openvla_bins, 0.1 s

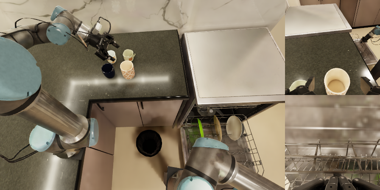R 683 597 1129, 5 -18 98, -100 5 6, 1. L -140 -224 813, 74 40 54, -17 89 -42, 88. Camera 1662, -7 -44 -89

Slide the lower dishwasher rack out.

128 132 126 128 128 128 1 128 128 128 128 128 128 255
